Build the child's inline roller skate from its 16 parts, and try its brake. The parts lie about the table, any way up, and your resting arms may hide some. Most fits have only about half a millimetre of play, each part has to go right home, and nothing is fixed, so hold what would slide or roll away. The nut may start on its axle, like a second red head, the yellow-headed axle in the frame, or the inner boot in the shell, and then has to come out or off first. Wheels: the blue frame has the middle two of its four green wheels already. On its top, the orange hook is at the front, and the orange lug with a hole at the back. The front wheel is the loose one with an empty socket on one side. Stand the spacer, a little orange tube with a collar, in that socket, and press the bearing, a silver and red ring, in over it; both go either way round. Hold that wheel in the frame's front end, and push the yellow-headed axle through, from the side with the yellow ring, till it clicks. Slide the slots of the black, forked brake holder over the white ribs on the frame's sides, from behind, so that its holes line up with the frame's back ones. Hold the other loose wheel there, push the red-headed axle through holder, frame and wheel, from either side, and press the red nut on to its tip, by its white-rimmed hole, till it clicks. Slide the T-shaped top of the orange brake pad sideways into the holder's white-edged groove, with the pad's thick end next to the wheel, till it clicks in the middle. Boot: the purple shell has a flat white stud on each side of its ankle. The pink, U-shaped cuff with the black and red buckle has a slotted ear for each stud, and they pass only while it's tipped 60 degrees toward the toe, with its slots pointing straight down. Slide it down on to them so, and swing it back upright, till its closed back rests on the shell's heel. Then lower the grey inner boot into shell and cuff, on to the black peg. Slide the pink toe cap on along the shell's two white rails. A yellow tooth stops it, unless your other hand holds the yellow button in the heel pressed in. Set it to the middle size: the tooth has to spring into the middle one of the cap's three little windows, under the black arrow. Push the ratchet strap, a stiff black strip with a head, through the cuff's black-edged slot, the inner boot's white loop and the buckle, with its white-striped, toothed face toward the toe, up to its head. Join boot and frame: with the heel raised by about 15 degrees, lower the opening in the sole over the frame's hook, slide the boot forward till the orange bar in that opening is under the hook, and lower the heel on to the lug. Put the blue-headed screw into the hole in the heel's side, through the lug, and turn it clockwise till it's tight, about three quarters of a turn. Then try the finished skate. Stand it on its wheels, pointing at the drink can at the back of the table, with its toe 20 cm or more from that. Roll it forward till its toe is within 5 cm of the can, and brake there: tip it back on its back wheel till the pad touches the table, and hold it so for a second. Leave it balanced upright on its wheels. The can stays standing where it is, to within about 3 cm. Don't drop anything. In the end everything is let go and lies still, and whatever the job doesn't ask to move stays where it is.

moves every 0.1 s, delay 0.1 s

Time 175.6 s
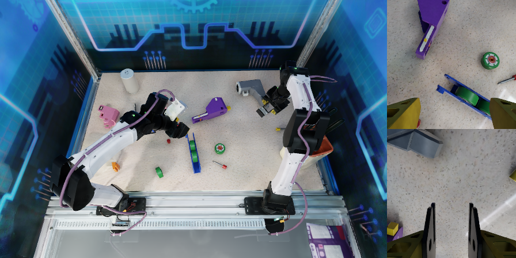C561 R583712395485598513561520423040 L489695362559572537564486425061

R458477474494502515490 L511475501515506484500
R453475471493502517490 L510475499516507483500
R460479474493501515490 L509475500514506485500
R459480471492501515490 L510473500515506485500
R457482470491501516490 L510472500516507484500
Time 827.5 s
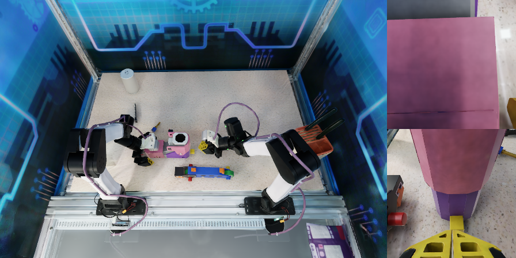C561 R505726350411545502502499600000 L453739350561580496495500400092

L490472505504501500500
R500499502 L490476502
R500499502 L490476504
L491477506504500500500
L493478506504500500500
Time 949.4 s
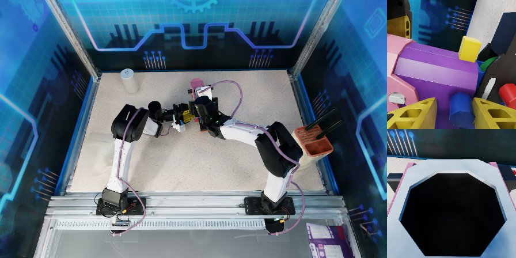C561 R508704402485543589598498518073 L501724397599499517506595469032

L500503500417500489500
L500503500416500488500
L500502500415500488500
L500502501415500488500
L500502501416500488500
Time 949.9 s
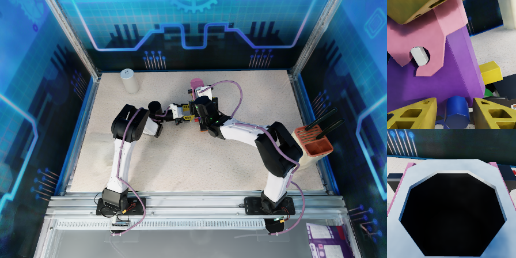C561 R508704402485543589598498518073 L501724397599500517516527405032

L500502501416500489500
L500502501438500492493
L500502501461500495493
L500502501479499498486
L500502501489499499486
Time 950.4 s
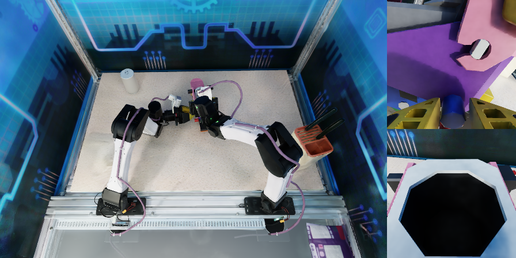C561 R508704402485543589598498518073 L501724397599501516515453413023

L501501500494500500488
L501501499496500500488
L501501499498500500493
L501501499499501501493
L501501499500501501493
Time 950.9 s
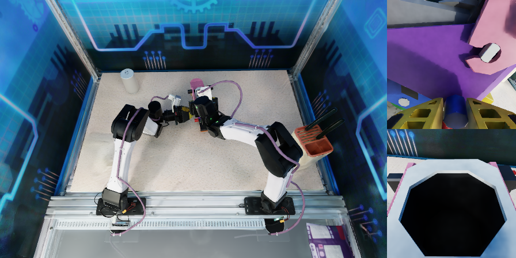C561 R508704402485543589598498518073 L501724397599501517515447417020

L502501499
L502501499522500504490
L501501500544500508490
L501501500563499510490
L500501501572499512490
L500501501577499512490
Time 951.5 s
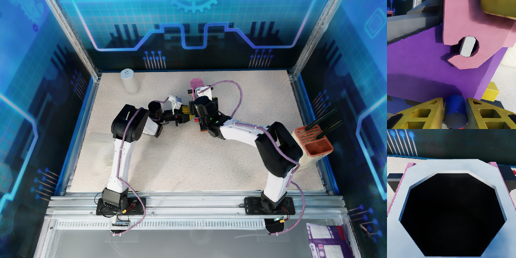C561 R508704402485543589598498518073 L501724397599501517516481403020

L500501501581498513490
L500501501586499513490
L500502499591499514490
R501501501 L500501500573499511490
L500500501553499508490
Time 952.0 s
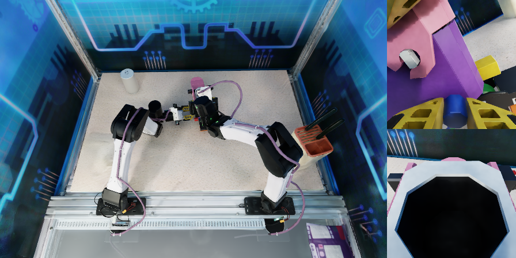C561 R508704402485543589598498518073 L501725397598501517513557419019

L500500500538500505490
L500500500529500503490
L500500499523500502490
L500500499520500502490
L500500499519500502490
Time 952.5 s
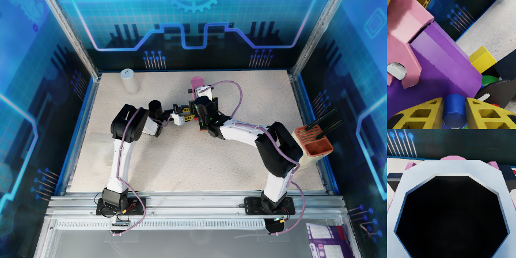C561 R508704402485543589598498517073 L501725398598502518511575434020

L500500499517500501490
L500499499515500501490
L500499499513500501490
L500499499511500500490
L500499499508500500490
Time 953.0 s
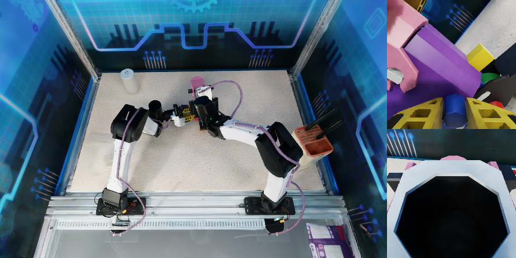C561 R508704402485543589599499517073 L501725398598502518509581442020

L500499499505500500490
hold
hold
hold
hold
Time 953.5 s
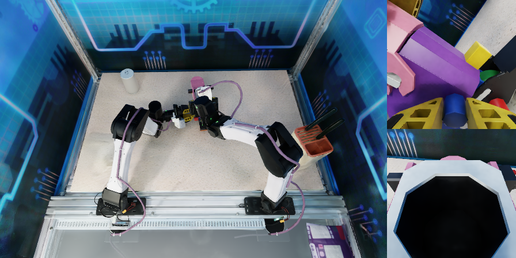C561 R508704402485543589598499517073 L501725398598501519509585448020

L500499500498501499515
L500499500498501499515
L500499501496500499511
L501505502491499500500
L501505503490499500500
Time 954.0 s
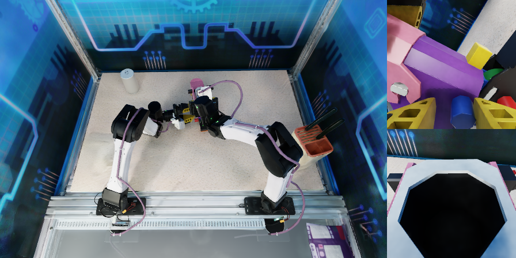C561 R508704402484543589598499518073 L501723397599499517509589455033

L500505503491499500500
L500505503492499501500
L500505503494499501500
L491504501495499501500
L481503499496499501500
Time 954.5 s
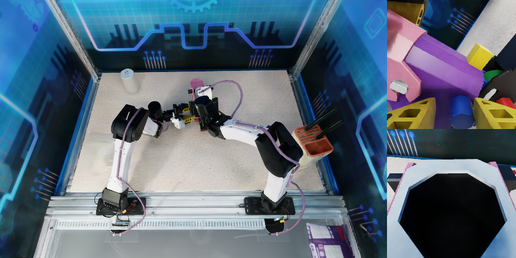C561 R508704402484544589598499518073 L501723397599499517509586450033

L470499497495498500500
L461496494494497500500
L457487491493494498500
L457475490493492496500
L471469492498494496500
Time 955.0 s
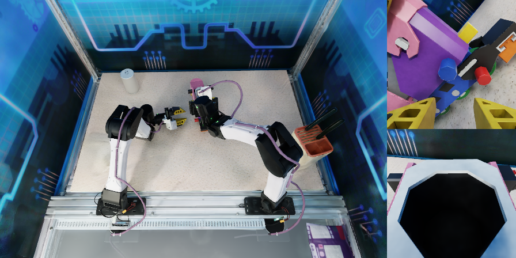C561 R508704402484544589598499518073 L488728396597503524513578439033

L471470493496492495500
L470472493493489495500
L464475492489485495500
L461474496489482495500
L462475498489480495500
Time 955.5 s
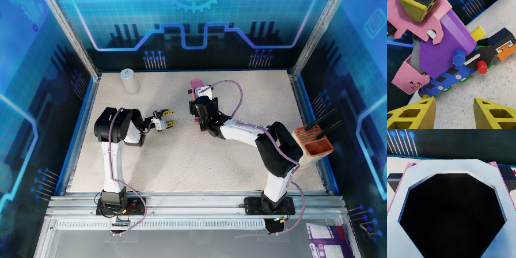C561 R508704402484544589598499518073 L476724392593504536525566429033

L464478498488480495500
L465481498487480494500
L465483499485480494500
L465487498483480494500
L465489497482479494500
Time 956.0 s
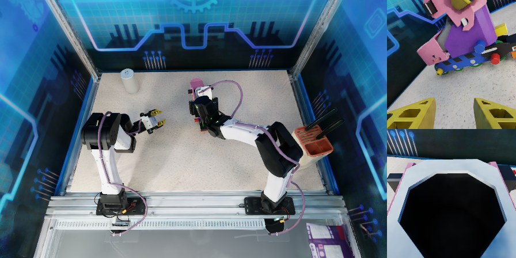C561 R508704402484544589598499518073 L463719389583507556546549426033

L465492496481480495500
L464495495480480495500
L463496495479480495500
L463499493479480494500
L463502490478480494500
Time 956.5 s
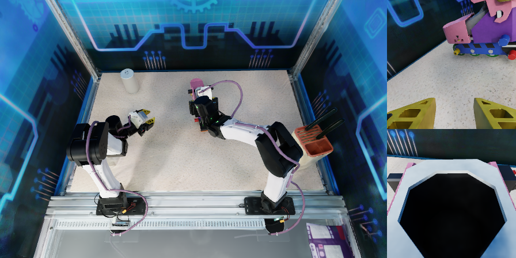C561 R508704402484544589598499518073 L450716388568516571566528431033

L464505488478481494500
L474505490483487496500
L477506490486489497500
L480507489488491498500
L479503489490492499500
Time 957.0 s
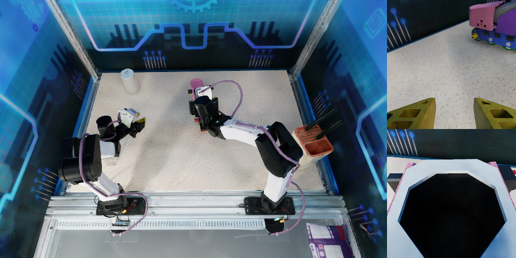C561 R508704402484544589598499518073 L439716386555528579580509441033

L483499490494494500500
L487499491495496500500
L489499492497497500500
L489497493498497500500
L489494494
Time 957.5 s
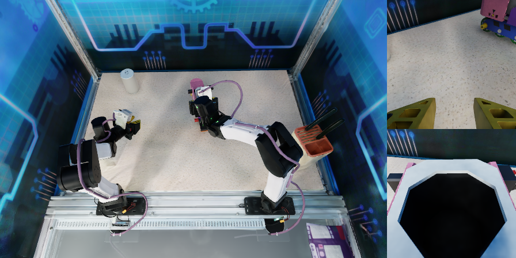C561 R508704402484544589598499518073 L434718384550534579584501446033

L491493493500499501500
L492492494
L496491495
L499490496503501502500
L501488497504502502500
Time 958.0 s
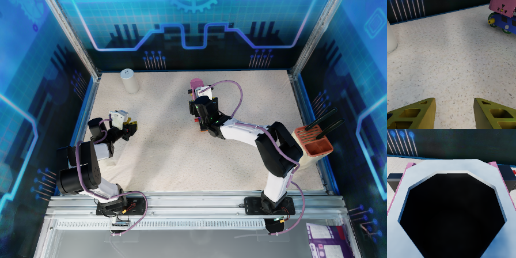C561 R508704402484544589598499518073 L430719382547538580587497450033

L501487498505502502500
L501488498505502502500
L501489498505502502500
L501490498504502502500
L501494498503502502500
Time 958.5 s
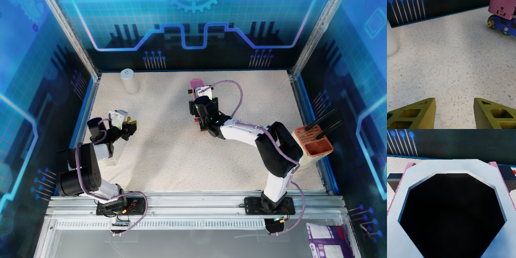C561 R508704402484544589598499518073 L430717382547536581587499450033

L501499498
L501501498
L501502499
L500502499
L500502499
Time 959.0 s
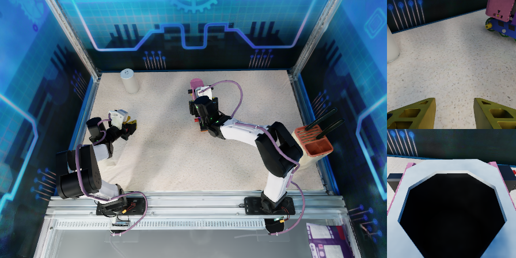C561 R508704402484544589598499518073 L430716382548535581586502448033

L500502499
L500502499
L500502499
L500502499
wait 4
R499491497500500500490
R497483493500498500490
R494479488500494500490
R491475483500491500490
R489473481502487501490
R487472481504484503490
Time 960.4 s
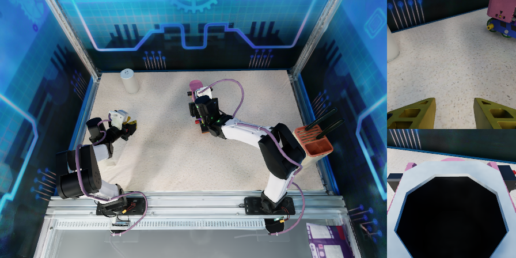C561 R508704399481548586597496524073 L430716382548535580586502448033

R485471483505481505490
R483471485505479507490
R479471485505476509490
R475471483504474511490
R471472480504472512490
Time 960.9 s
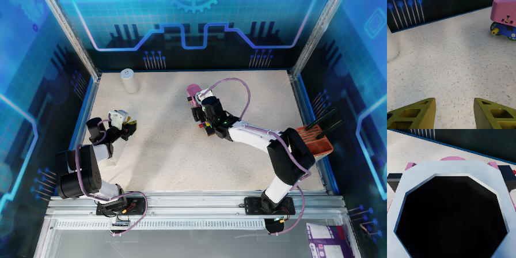C561 R510704394471551581592491539073 L430716382548535580586502448033

R467472477503471513490
R464473474503469513490
R462474471502468513490
R462475469502470513490
R465475470502473513490
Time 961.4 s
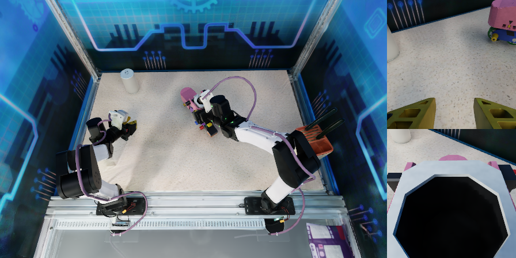C561 R508704391453552572581492559073 L430716382548535580586502448033

R468476472502477512490
R473476477501482512490
R476477478501486512490
R478477479501488511490
R478478478501488511490
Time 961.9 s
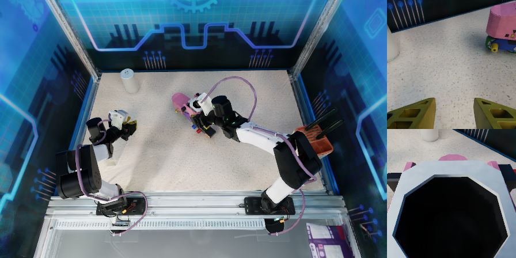C561 R503704386441551563570493571073 L430716382548535580586502448033

R478479478500488511490
R479479479500490511490
R480479481500491511490
R481479482499492511490
R481479483499493511490
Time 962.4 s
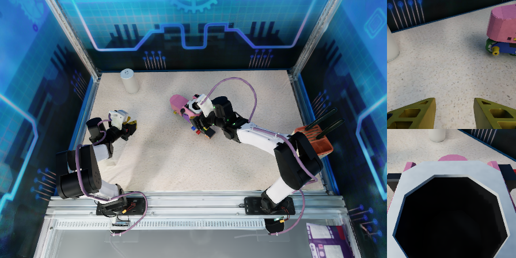C561 R502704385438550560566492575073 L430716382548535580586502448033

R481479483499493511490
R482479484499493511490
R483479485499494511490
R486480490500496509490
R491482497502498507490
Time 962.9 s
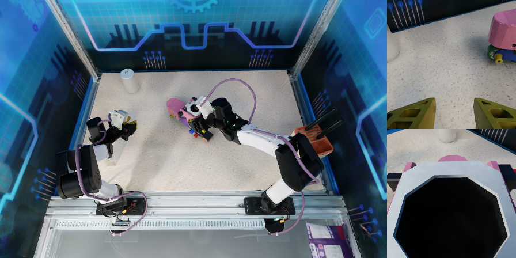C561 R499704380433550554562498578073 L430716382548535580586502448033

R497482505505501504490
R502482511507503503490
R503482513508504502490
R503482512508504502490
R503483512507504502490
R503483512507504502490
R503483512507503502490
R503484511507503502490
R502484511507503502490
R502484511507503502490
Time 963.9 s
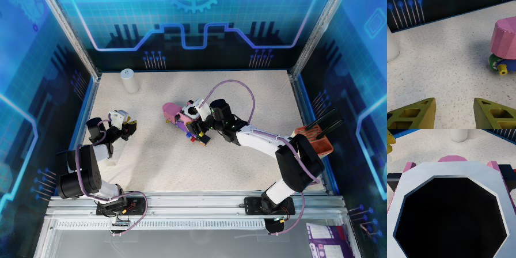C561 R497704377430550550560503580073 L430716382548535580586502448033

R501484510507503502490
R500485509506502502490
R499485507506501502490
R499485507506501502490
R498486506506501502490
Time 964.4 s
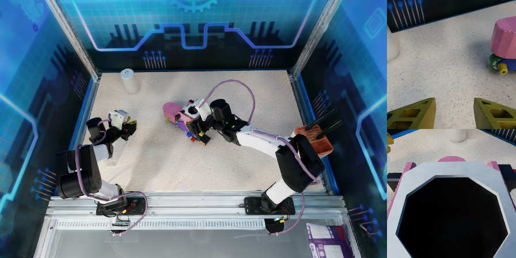C561 R497704377430550551560503580073 L430716382548535580586502448033

R498486506505501502490
R499487506505501502490
R498488505504500502490
R498488504504500502490
R498489503504500502490
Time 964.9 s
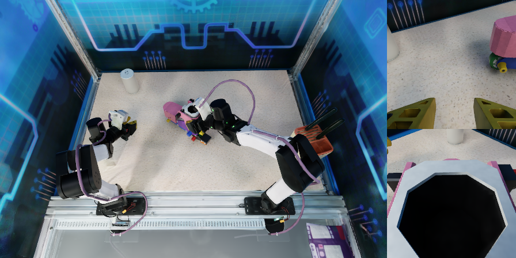C561 R498703378430549553561502579073 L430716382548535580586502448033

R498490503503500502490
R498490502503499502490
R497490501502499502490
R497490501502499502490
R497491501502499503490
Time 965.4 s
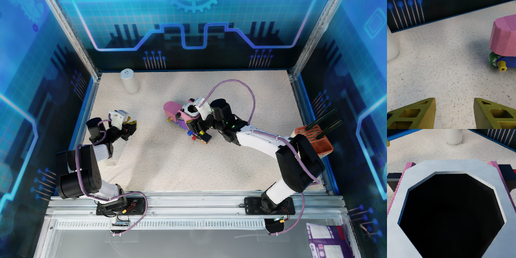C561 R498703379431549553562500579073 L430716382548535580586502448033

R497491501502499503490
R497491502502499502490
R497492502502499502490
R497492502502499502490
R497493501
R498493501
R498493501
R498494501
R498494501
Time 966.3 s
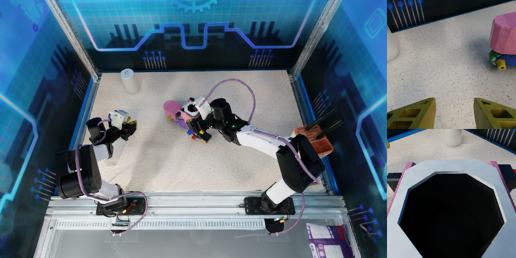C561 R498702379431548554562500579073 L430716382548535580586502448033

R498496500
R498497500
R498497500
R498497500
R499497500
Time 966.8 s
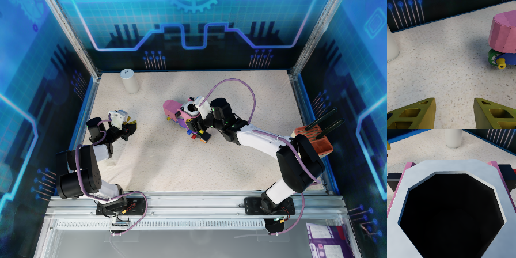C561 R498701379431548554561500579073 L430716382548535580586502448033

R499497500
R499498501
R499498501
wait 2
R500501500502502502490
R500503498502503502490
R500504498502503502490
R502506499503504502490
R503510499503505502490
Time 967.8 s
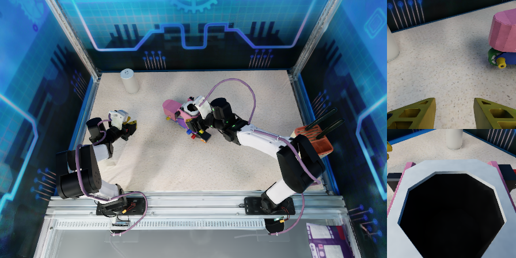C561 R497700379430547554561500579073 L430716382548535580586502448033

R503514498502505502490
R503518498501504501490
R502517497500503501490
R501514498500503501490
R501513498500503501490
